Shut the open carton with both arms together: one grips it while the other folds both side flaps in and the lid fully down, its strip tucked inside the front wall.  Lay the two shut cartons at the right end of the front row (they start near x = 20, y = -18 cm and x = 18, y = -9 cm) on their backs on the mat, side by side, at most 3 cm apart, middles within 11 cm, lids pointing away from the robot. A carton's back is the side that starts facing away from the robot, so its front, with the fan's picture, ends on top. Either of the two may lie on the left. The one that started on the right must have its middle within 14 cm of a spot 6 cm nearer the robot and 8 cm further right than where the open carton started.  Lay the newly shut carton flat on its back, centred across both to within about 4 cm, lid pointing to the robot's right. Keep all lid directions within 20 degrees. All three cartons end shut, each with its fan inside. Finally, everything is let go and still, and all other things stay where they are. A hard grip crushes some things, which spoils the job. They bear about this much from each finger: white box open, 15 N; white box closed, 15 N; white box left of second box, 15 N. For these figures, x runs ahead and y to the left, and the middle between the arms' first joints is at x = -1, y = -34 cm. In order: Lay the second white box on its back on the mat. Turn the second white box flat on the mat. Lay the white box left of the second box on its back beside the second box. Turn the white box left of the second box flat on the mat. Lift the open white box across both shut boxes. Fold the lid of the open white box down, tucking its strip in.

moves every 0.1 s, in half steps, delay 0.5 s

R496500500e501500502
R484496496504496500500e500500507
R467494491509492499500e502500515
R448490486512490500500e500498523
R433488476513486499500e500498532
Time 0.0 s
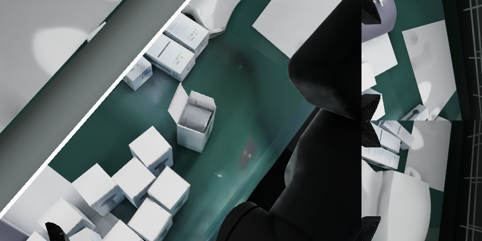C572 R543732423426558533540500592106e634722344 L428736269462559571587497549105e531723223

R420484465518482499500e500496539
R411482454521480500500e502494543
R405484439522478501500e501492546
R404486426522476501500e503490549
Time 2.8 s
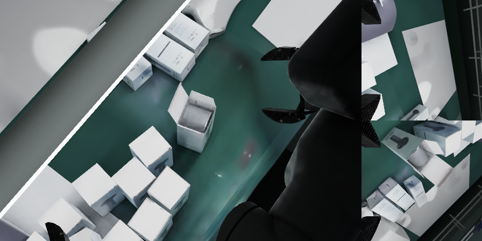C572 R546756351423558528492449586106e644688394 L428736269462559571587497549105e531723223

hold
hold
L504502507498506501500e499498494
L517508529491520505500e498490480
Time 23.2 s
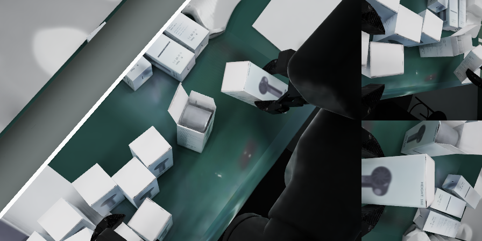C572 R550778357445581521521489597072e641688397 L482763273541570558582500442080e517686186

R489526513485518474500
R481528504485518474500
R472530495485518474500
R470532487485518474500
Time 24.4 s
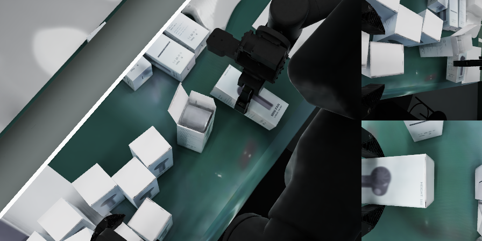C572 R545796356506600494556501583072e613707394 L482763273541570558582500442080e517686186

R498514497
R500512496498502497500e483492510
R500508496e483488514
R499508503
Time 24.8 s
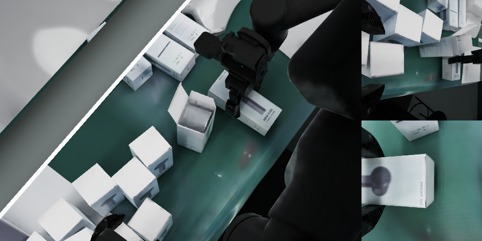C572 R543801355513599491560500580072e606709393 L482763273541570558582500442080e517686186

R500510504
R503512501
R499508498500500500514
R500502496498498501511
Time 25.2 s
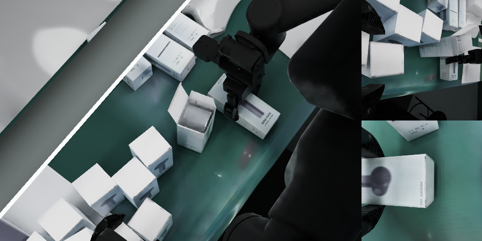C572 R543803354514598489561500579072e604709393 L482763273541570558582500442080e517686186

R501500497498498501508
hold
hold
hold
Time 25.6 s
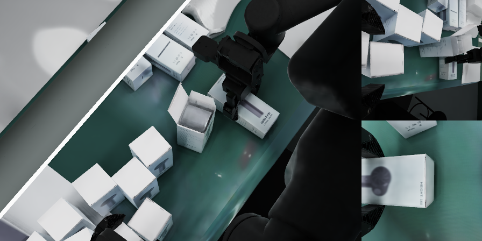C572 R543805355514598490561500579073e603708394 L482763273541570558582500442080e517686186

hold
hold
hold
hold
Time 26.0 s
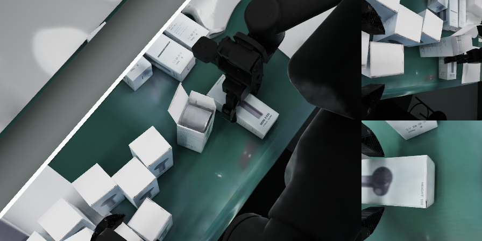C572 R543805355514598489560500580082e604707395 L482763273541570558582500442080e517686186

hold
R500458500
R500416500
R501422506508494514500
R510450513517486525500
R526462506518482527500e555458528
R527462503516482528500e554454526
R527462507518480527500
R526462506517482525500
R529464502515482526500
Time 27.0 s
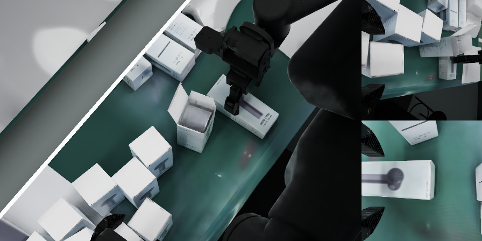C572 R544792357506600497556500583082e609703398 L482763273541570558582500442080e517686186

R530464504515482526500
R532466500516482523500
R528466496517482525500
R524468486515482526500
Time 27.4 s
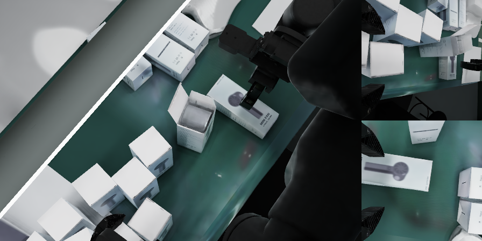C572 R548784360485598510545498589082e621694402 L482763273541570558582500442080e517686186

R525472479514484524500
R522474474514484524500
R518476471514482524500
R519478468515482522500
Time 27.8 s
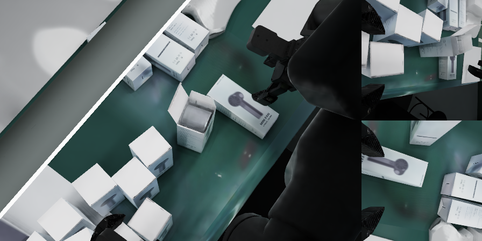C572 R551777362463591520533493594082e632686403 L482763273541570558582500442080e517686186

R518478471516484523500
R516478472514484524500
R520482475515482522500
R518480476516482523500
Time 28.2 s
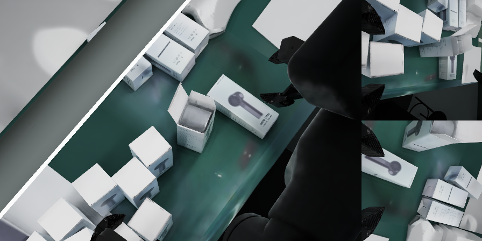C572 R553771360445580524524487596082e639681401 L482763273541570558582500442080e517686186

R517478477517484525500
R514492485510492513500
R509504492
hold
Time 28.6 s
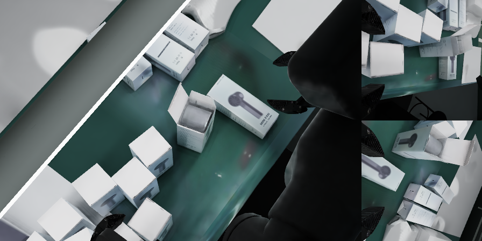C572 R554764355428564525515478597082e644680399 L482763273541570558582500442080e517686186

hold
hold
hold
hold
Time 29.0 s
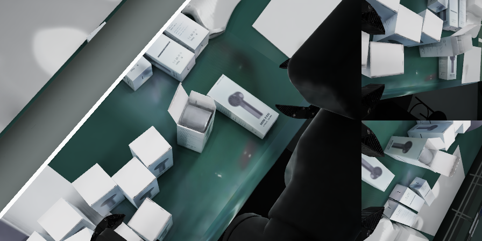C572 R556761352418552524509471595082e646679398 L482763273541570558582500442080e517686186

L504508507
L510514513
L512518516
L510518517500498500500
L510518517
L510516517500498500500
L511518519
L512518521
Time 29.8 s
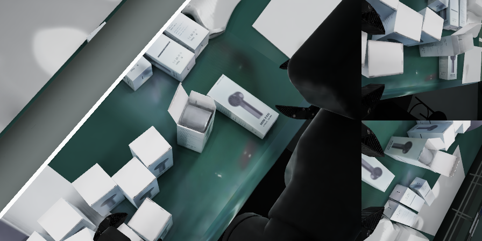C572 R556761351418552524509471595082e646680398 L484765274541571558582500442080e517686186

L508510514
L505508513
L505512513
L507512512
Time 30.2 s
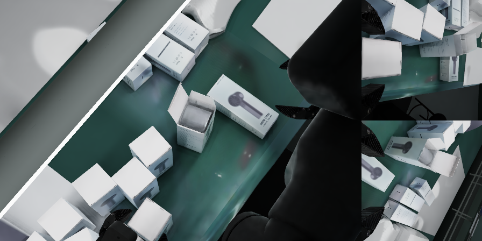C572 R556761351418552524509471595082e646680398 L486769277540571558582499443080e516688187

L502508508
L501506506
L501506506
L502508508
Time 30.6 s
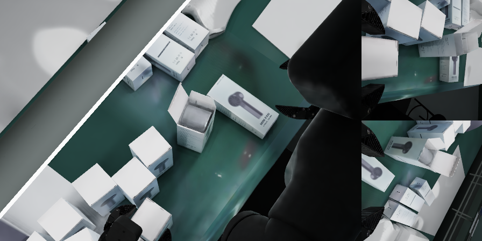C572 R556761351418552524509471595082e646680398 L487772280540571558582500443080e516689188

L502508508
L502508508
L501506506
L499502505501500502495
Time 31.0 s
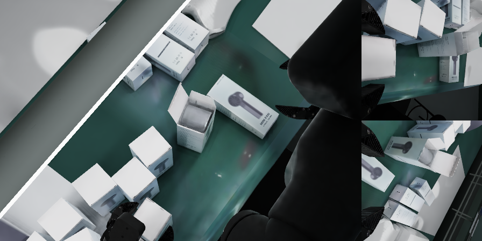C572 R556761351418552524509471595082e646680398 L489773281540571558582500443080e516690188

L498500504501498502495
L498500501500498500492
L500500500500500500492
L499498503500500500492
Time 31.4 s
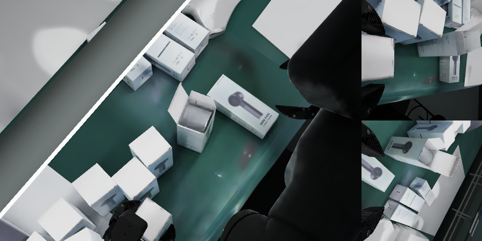C572 R556761351418552524509471595082e646680398 L489775282541571558582499443080e516691189

L499498503500500500492
L501498502500500500492
L500500500500500500492
L500500500500500500492
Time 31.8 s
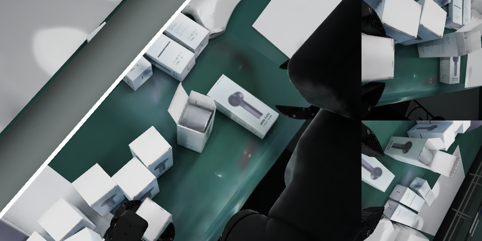C572 R556761351418552524509471595082e646680398 L489775283540571558583500444073e516692189

L500500500500500500495
L500500500500500500495
L500500500500500500506
hold
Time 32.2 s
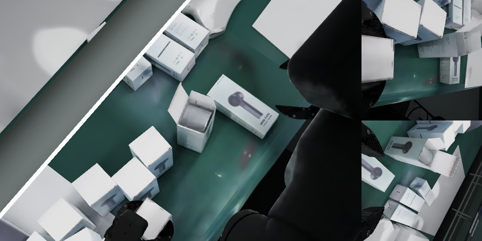C572 R556761351418552524509471595082e646680398 L489775283540571558583500444068e516692189

hold
hold
L504474500
L510448501
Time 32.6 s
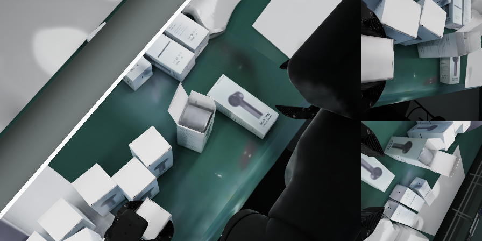C572 R556761351418552524509471595082e646680398 L489775283540571558583500444068e516691189

L513432502
L514434501
L527440510504492491500
L539444519506484483500
L548448523508480477500
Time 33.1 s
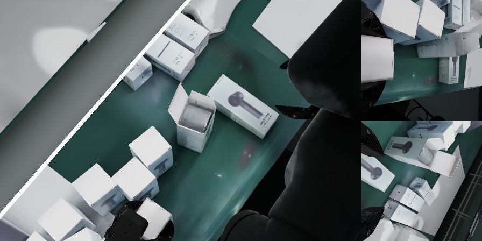C572 R556761351418552524509471595082e646680398 L490770283540571558583500444068e517690188

L550448527507478475500
L553448527507476475500
L551448528508476474500
L551448528508476474500
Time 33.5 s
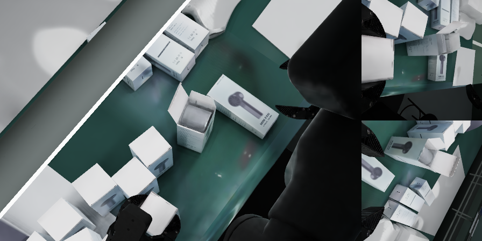C572 R556761351418552524509471595082e646680398 L495758285541567562586495449068e523686185

L549450529508476474500
L551448528508476474500
L551448528508476474500
L553448527508478474500
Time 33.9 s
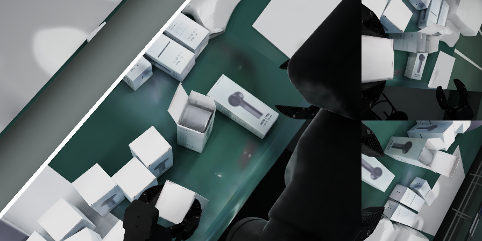C572 R556761351418552524509471595082e646680398 L505748291541556572591481463068e534686184

L553448527508478474500
L532470516503486485500
L513488506501496495500
hold
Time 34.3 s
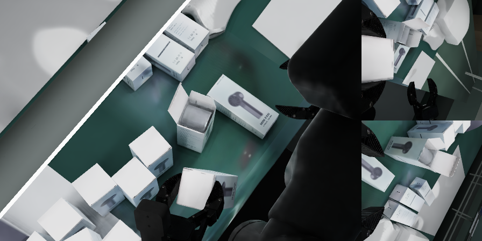C572 R556761351418552524509471595082e646680398 L515738296537544582591466478068e547685185

hold
hold
hold
L498502504e501504502
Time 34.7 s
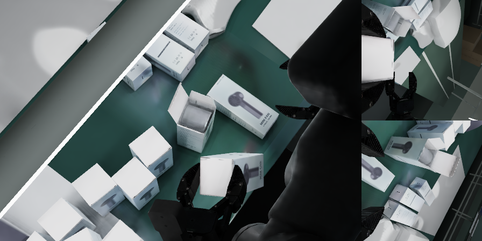C572 R556761351418552524509471595082e646680398 L522732300533538586589456485068e557682186

L496510516502496499500e501518509
L494522534501492497500e498538517
L492532551502492496500e494558529
L494534570504492495500e485574539
L502538587504494495500e480582549
L512536601e474588559
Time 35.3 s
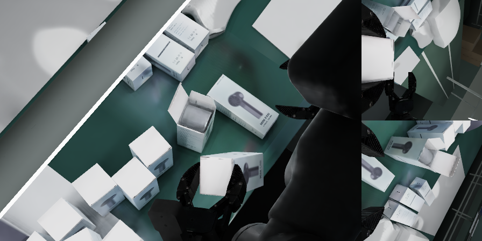C572 R556761351418552524509471595082e646680398 L522732301533538587589456485068e557684187

L522534610e467588567
L532526615503506501500e460582571
L543524614501510502500e455576574
L547518609499512505500e452568576
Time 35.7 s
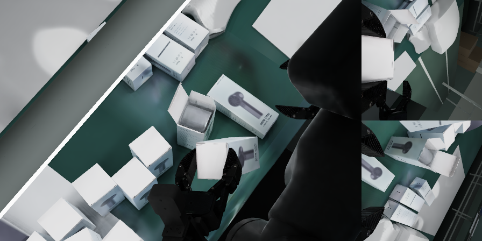C572 R556761351418552524509471595082e646680398 L520740313528536589588454491068e554697194

L550514598498514508500e452556574
L546510584498514513500e456544567
L541510567498512513500e463532556
L532506548499510510500e471522542
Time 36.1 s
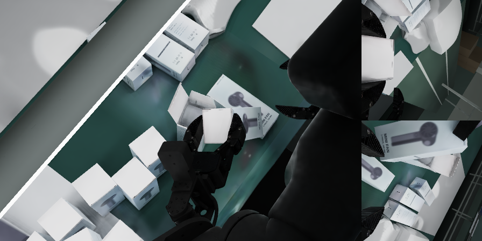C572 R556761351418552524509471595082e646680398 L525746332529536589588454490068e549711205

L519502528500506507500e481514527
L507500512e491506512
hold
hold
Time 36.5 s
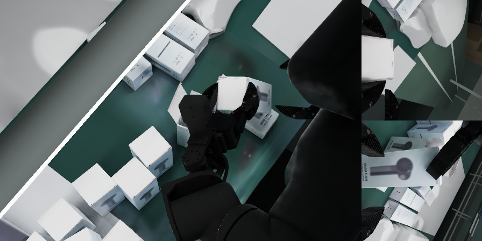C572 R556761351418552524509471595082e646680398 L534750350534540585590459483068e540721218

hold
hold
hold
hold
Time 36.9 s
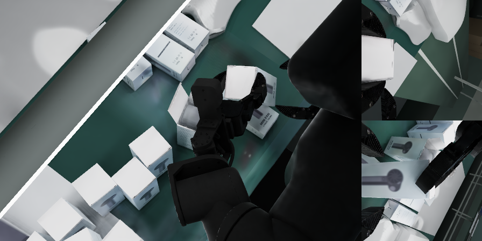C572 R556761351418552524509471595082e645680398 L537751355536542584591462480068e537723223

hold
R482508501
R466516501
R470512504
R476510507
R479514508
R477512509
R479510508
R483508507
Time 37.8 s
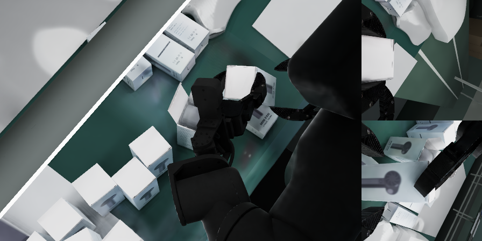C572 R553763351418552524510471595082e644683397 L537751355535542584591463480068e537724223

R489504504
R491504505
R489506504
R487508505
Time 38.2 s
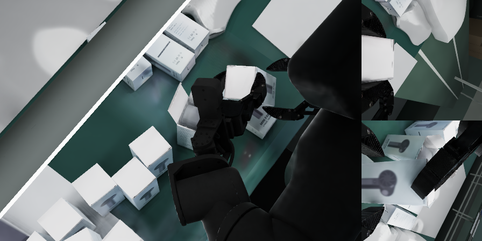C572 R549766352418552524510471595082e643685397 L537751355535542584591463480068e537724223

R487506505
R490506506
R493502504502498499495
R497502502502498499495
